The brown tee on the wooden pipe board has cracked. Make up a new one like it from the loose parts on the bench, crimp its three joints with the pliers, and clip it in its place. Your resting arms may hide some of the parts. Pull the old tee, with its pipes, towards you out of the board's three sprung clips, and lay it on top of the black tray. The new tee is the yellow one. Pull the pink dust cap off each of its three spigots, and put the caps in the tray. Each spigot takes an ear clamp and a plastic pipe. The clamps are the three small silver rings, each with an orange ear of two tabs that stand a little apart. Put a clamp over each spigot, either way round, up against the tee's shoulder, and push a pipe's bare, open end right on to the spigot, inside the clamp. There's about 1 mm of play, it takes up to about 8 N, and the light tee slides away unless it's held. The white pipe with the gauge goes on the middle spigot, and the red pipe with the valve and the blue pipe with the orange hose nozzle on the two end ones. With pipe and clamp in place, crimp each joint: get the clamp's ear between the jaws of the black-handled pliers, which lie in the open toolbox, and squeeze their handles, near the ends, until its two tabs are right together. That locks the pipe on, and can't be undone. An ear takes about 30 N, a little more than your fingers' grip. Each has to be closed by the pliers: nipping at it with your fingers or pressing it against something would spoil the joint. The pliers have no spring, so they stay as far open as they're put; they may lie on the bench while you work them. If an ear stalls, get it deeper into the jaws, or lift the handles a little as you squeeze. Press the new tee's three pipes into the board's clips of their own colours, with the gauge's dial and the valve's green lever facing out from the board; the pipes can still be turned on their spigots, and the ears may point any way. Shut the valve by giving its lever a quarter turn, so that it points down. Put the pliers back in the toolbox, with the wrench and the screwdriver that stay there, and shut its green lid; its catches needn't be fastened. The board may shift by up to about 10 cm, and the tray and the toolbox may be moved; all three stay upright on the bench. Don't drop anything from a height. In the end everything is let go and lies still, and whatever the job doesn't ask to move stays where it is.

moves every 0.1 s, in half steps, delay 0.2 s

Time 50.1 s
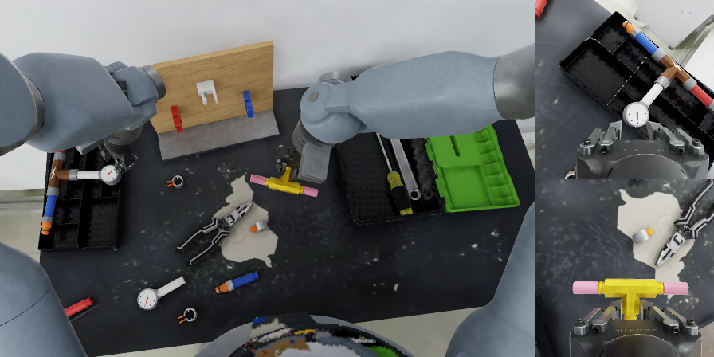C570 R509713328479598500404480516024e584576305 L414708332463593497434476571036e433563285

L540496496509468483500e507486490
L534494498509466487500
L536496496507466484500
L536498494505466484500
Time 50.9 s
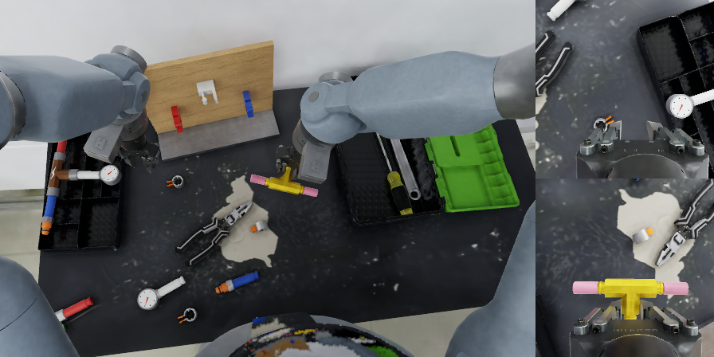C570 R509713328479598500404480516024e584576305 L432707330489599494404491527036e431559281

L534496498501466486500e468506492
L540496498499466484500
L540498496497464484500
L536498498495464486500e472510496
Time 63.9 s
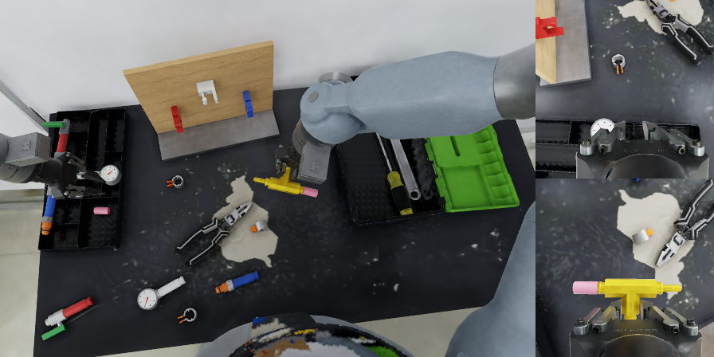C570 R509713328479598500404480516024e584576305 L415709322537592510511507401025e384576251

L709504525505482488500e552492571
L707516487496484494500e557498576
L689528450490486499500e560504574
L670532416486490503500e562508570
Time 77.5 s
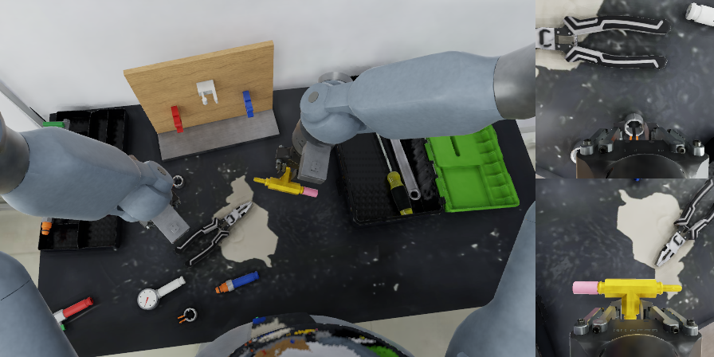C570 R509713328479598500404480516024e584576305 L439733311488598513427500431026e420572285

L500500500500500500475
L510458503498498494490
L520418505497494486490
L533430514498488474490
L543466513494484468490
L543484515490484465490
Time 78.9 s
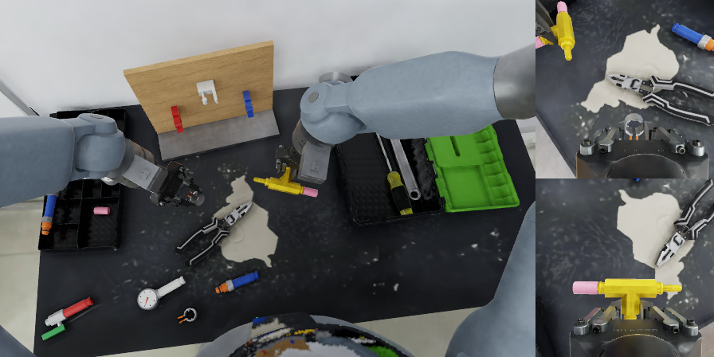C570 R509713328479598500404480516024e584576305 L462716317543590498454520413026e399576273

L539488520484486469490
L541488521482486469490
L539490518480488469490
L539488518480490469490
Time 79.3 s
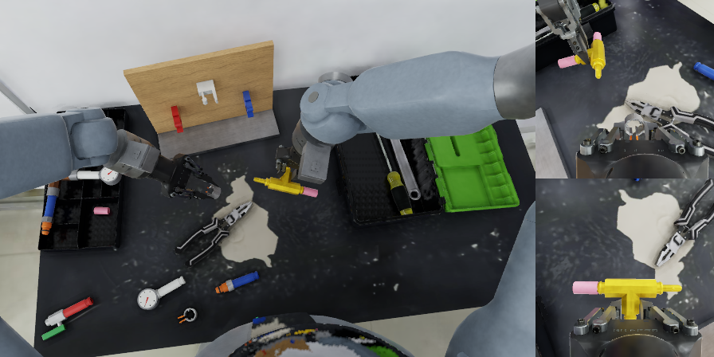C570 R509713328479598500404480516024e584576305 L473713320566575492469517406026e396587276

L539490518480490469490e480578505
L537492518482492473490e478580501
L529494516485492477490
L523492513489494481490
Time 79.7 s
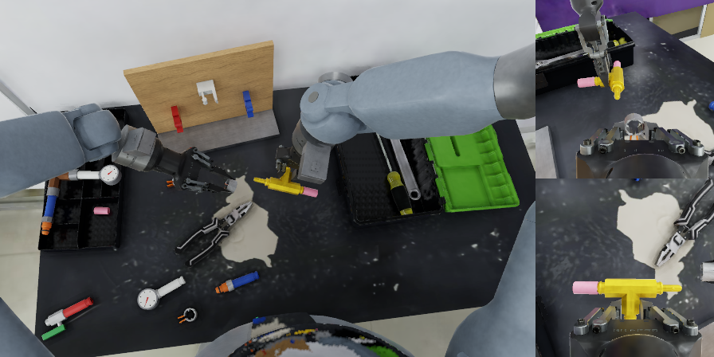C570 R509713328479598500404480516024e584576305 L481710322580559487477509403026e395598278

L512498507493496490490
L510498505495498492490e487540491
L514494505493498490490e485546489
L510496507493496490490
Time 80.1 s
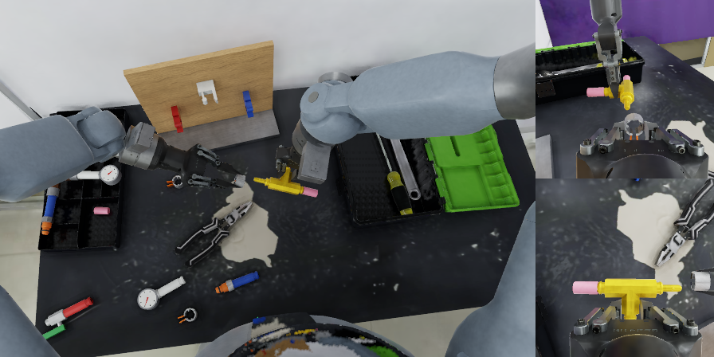C570 R509713328479598500404480516024e584576305 L486709324587547486482504402026e394608279

L508498506495498492490
L508498504494500494490
L512498505494500494490e496532496
L512498505495498492490e493536492
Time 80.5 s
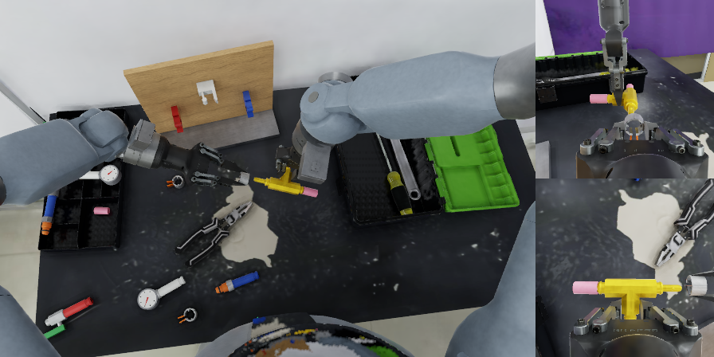C570 R509713328479598500404480516024e584576305 L488708325590541485483500401026e392615278

L504498504496498494490
hold
hold
hold
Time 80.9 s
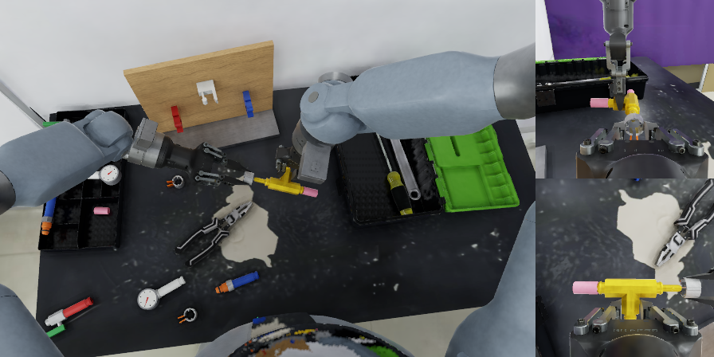C570 R509713328479598500404480516024e584576305 L490708326592537484484498401026e392619278

hold
L506500498502500500490
L512502497504500498490
L525504492
L531508490
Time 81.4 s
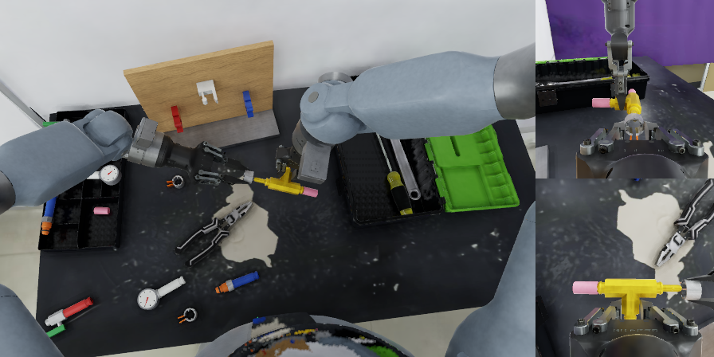C570 R509713328479598500404480516024e584576305 L491708326592537485484500401026e393619278

L525506490
L519504491e498510496
L518504493e496510496
L514502495
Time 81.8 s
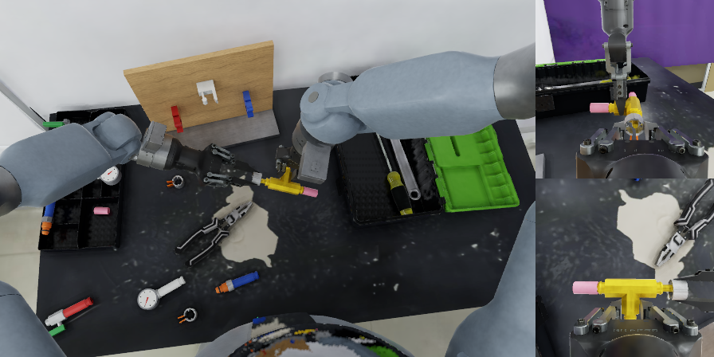C570 R509713328479598500404480516024e584576305 L495709325592537485484500401026e393619279

L508502497
L508502497
L510502495
L512504495
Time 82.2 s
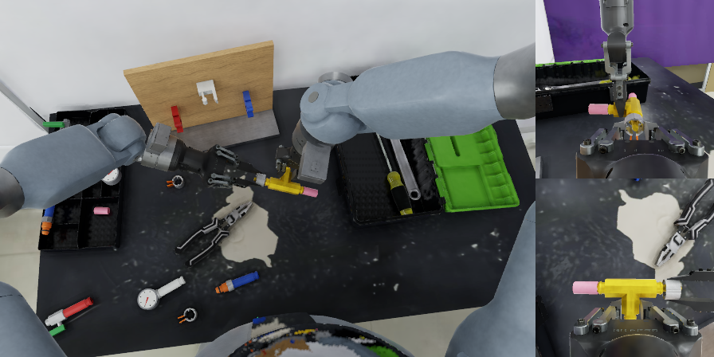C570 R509713328479598500404480516024e584576305 L497709325592537485484500401026e393621279

L514504495
L514504493
L514502493
R496500502 L512502493
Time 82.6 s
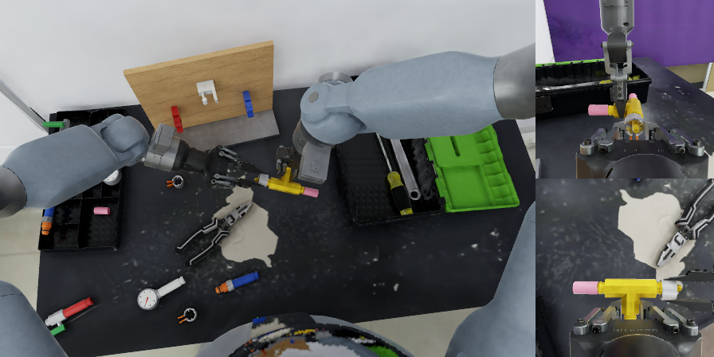C570 R509714328480598500403480517024e584576305 L498709325592537485484500401026e394621279

R494498502 L510500493
R494498502 L506500494
R494498500 L504498494
R494498500 L504498494
R494498502 L506498494
R494498502 L506498494
R494498502 L506498494
R494498502 L506498494
R494498502 L506498494
R494498502 L504498494
R496496502 L504498496
R496496502 L504498496
R496498502 L504498496
R496498502 L506498496
R496496502 L506498496
R496496502 L504498496
R496498502 L500498494
R496498502 L496498494
R496496502 L498498494
R498498502 L500500494
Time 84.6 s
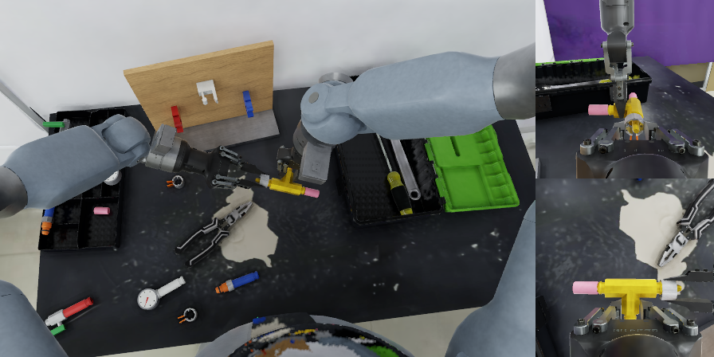C570 R509714328480598500403480516024e584576305 L498710325592537485484500401026e394621279

L502500492
L505500490
L506498492
L506498492
R498498502 L506498494
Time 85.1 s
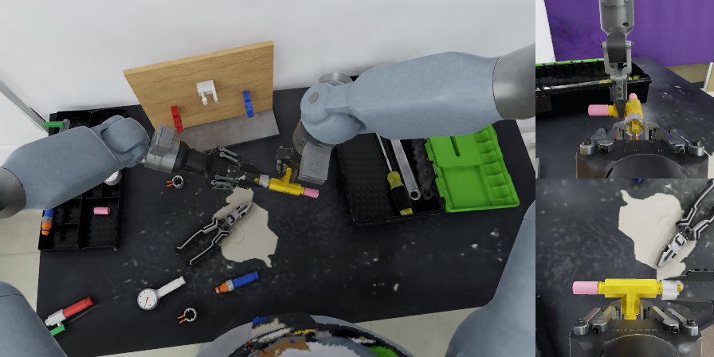C570 R509714327480598499403480516024e584576305 L498710324592537486485500401026e394621279

R498498502 L508500497
R498498502 L508502497
R498498502 L508504495
R496496502 L508504493
R496496504 L509502491
R494496504 L509500491
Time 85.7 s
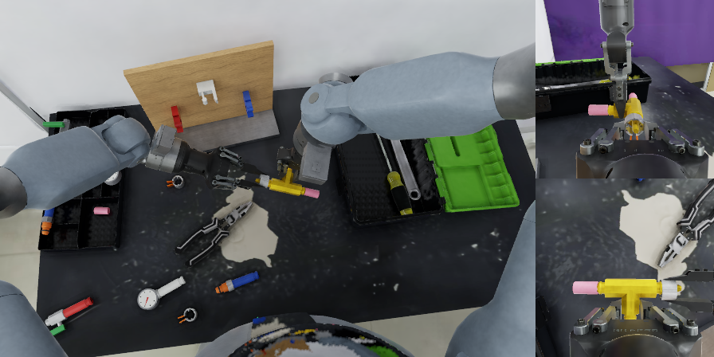C570 R509714327480598499403480516024e584576305 L499710324592537486484500401026e394621279

R494496504 L509498491
R492496503 L513500491
R492496503 L517500491
R492494503 L518502493
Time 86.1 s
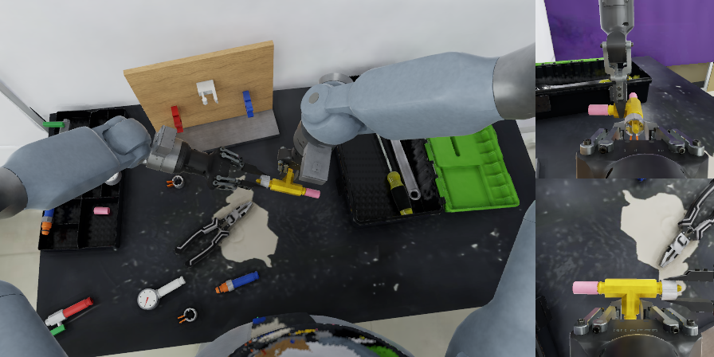C570 R510714327480598499403481516024e584576305 L499710324592537486485500401026e394621279

R492494503 L517500491
R488494503 L514498493
R486492503 L510498493
R486492503 L506498492
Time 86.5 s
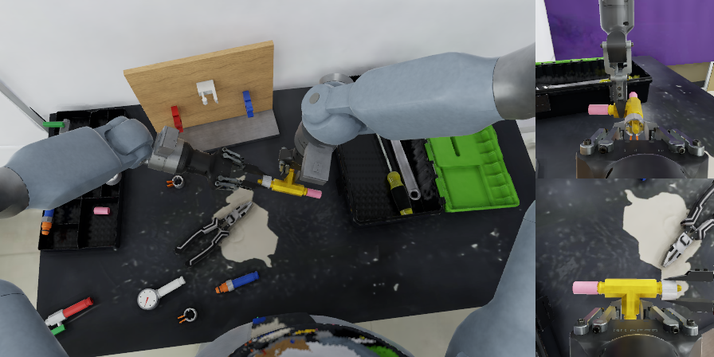C570 R511715327481598499403482517024e584576305 L500711324592538486485500401026e394622279

R486492503 L508498493
R486492503 L508498493
R486492505 L508498493
R486492505 L508498493
R486492503 L508498493
R486492503 L508498493
R486492505 L508498493
R486492505 L508498493
R486492503 L508498493
R486492503 L508498493
R486492505 L508498493
R486492505 L508498493
R486492503 L508498493
R486492503 L504498492498504494490
R486492503 L500498492497504490490
R488492505 L500500494498504494490
R490494507 L504500494
R492494507 L506500492
R492494505 L509500491
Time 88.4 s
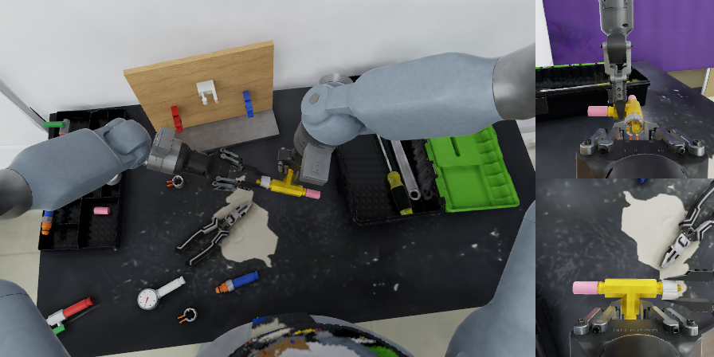C570 R510714327481598499403481516024e584576305 L499710324593533484483500401026e395623280

R492494505 L510500493
R492494505 L510498493
R492494505 L512500495
R492494505 L512500497
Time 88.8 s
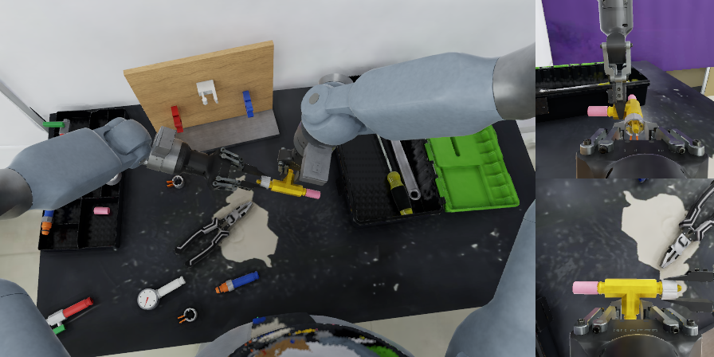C570 R510714327481598499403481516024e584576305 L499710324593534484483500401026e395623280

R490494505 L512502495
R488492505 L510504493
R488492505 L511504491
R488492505 L511502489
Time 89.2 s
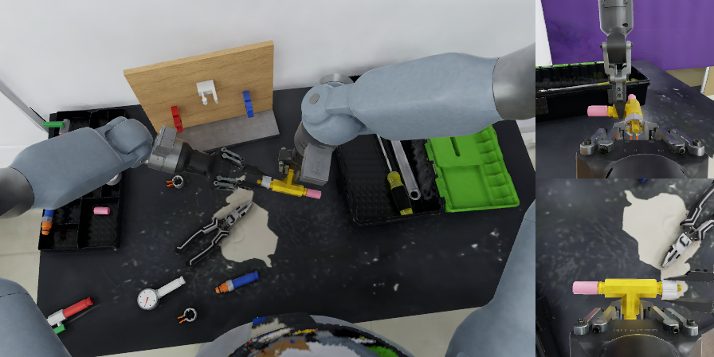C570 R511715327481598499403481516024e584576305 L500710324593534484483500401026e395623280

R488492505 L513500489
R486492505 L513498489
R486492505 L517500489
R484492505 L521500489
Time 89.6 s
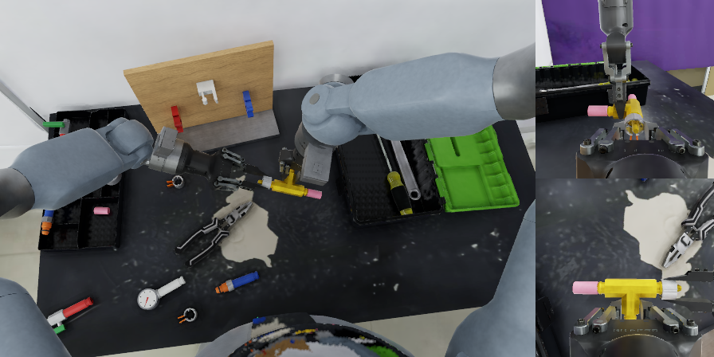C570 R511715327481598499403482517024e584576305 L500711324593534484483500401026e395623280

R484490505 L523502489
R482490505 L521500489
R480490507502500506490 L517498489
R478488507502500506490 L513498489
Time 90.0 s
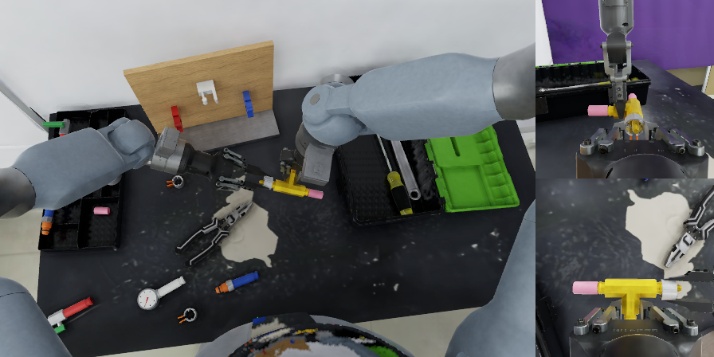C570 R512715327482598499403483517024e584576305 L501711324593535484483500401026e395623280

R478488507502500506490 L511498491
R478488507502500506490 L511498491
R478488507502500506490 L511498491
R478488507504500506490 L513498491
R480488507504502506490 L513498491
R480488507502500506490 L511498491
R478488507502500506490 L513496491
R480488507502500506490 L513496491
R480488507502500506490 L510498493
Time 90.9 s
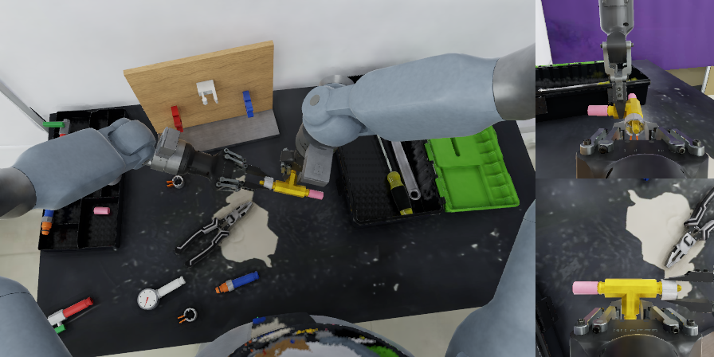C570 R512715327482598499403483517024e584576305 L501711324593534484483500401026e395624280

R478488507502500506490 L511498491
R480488507502502506490 L513498491
R480488507502502506490 L512498493
R480488507502500506490 L510498493
R478488507502500506490 L511498491
R478488507504500506490 L502496494
R479488509504500506490 L496494496500500500490
R479488509502500506490 L492494500
R484490507 L494494498500500502490
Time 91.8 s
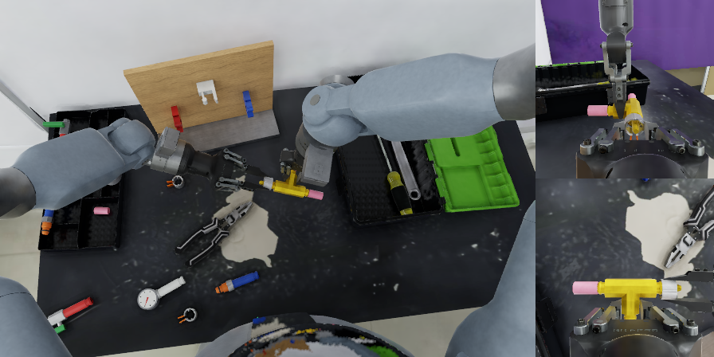C570 R511715327482598499403482517024e584576305 L500711324593534484483500401026e395623280

R488492505 L492496500
R490494505 L492496500
R494494504 L490498499502500502490
R496496504 L490498501
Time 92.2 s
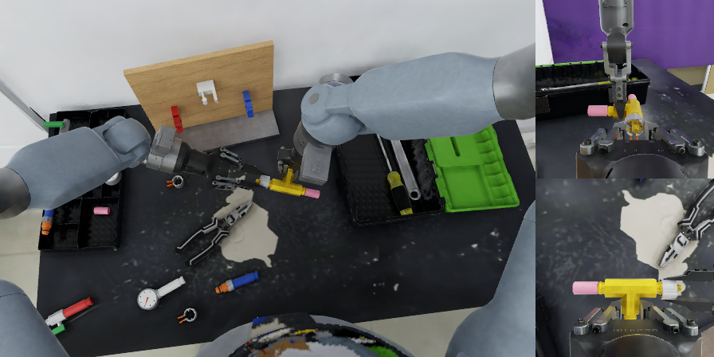C570 R509714327480598499403480516024e584576305 L499710324592535484484500401026e394622279

R498496504 L494500500
L496502500
L496502500
L496502500
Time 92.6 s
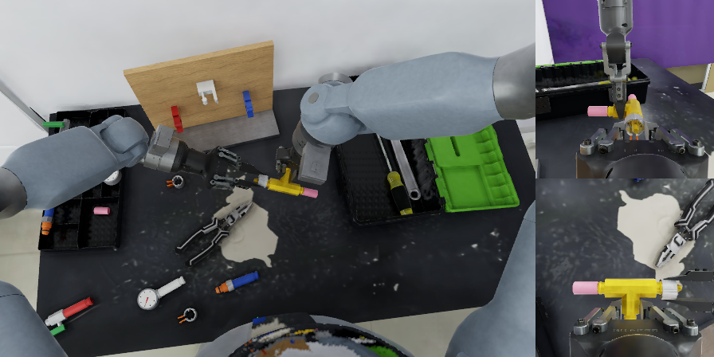C570 R509714327479598500404479516024e584576305 L498709324592536485484501401026e394621279

L496502500
L496502500
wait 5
L502502498
L504502498
L506502498
L508502499
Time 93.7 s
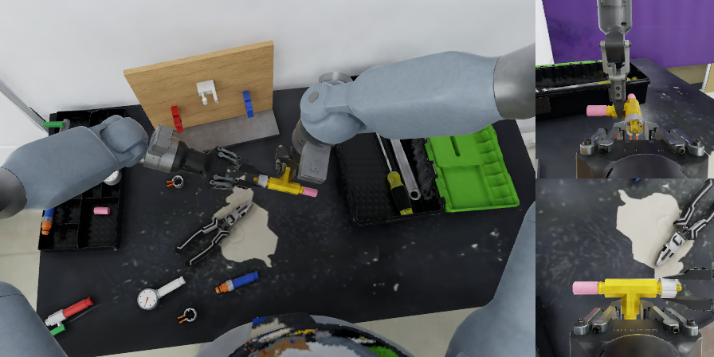C570 R508713328479598500404479517024e584576305 L498709324592536485484501401026e394621279

L510504497
L512504497
L510502497
L508502495
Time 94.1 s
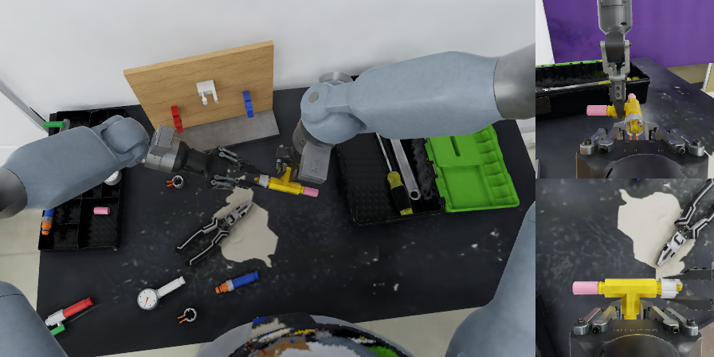C570 R509714328479598500404480517024e584576305 L498710324592536485484501401026e394621279

L504500496
L500500498
hold
hold
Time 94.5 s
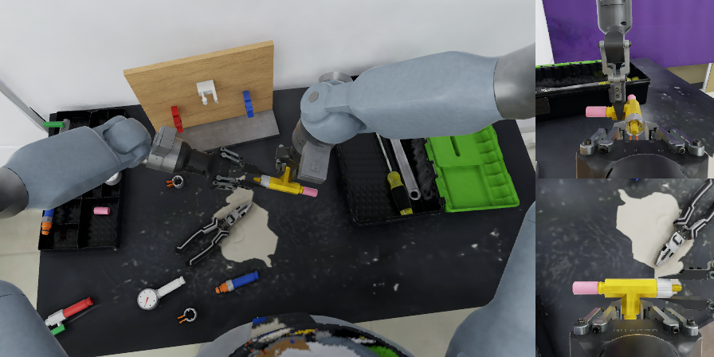C570 R508713328479598500404479517024e584576305 L499710324592536485484501401026e394621279

hold
hold
L500502500500500500514
L500502498500500500513
L500502498500500500511
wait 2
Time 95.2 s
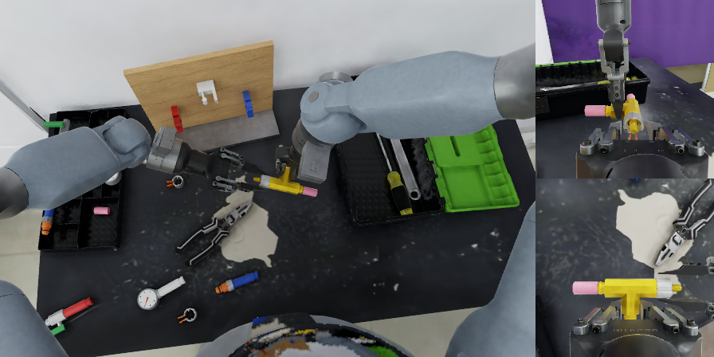C570 R508713328479598500404479517024e584576305 L499710324592536485483500401037e394621279

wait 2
L472492502498500504500
L444486505498500506500
L425482509500498508500
L447488507500498506500
